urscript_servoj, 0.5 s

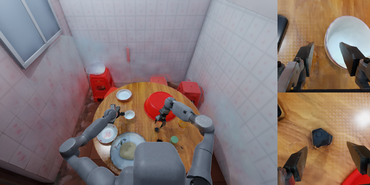R joints -147 -65 92 56 33 19 -73, 553 -113 67, -22 27 -94, 75 66 1, 67. L joints -6 -37 44 -87 -115 35 -36, 654 249 97, 57 -20 -80, 0 -97 25, 41. Camera -75 57 1192, 69 2 -72, 3 -100 0
servoj([-2.5663, -1.1271, 1.6084, 0.9753, 0.5785, 0.3288, -1.2760]) # right
rq_move(62) # right
servoj([-0.0971, -0.6533, 0.7765, -1.5244, -2.0151, 0.6060, -0.6234]) # left
rq_move(137) # left

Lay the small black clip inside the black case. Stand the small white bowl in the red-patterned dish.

servoj([-2.5826, -1.1434, 1.5338, 0.9999, 0.5952, 0.3271, -1.1962]) # right
rq_move(63) # right
servoj([-0.1445, -0.7074, 0.9035, -1.4423, -2.0056, 0.5424, -0.5545]) # left
rq_move(140) # left
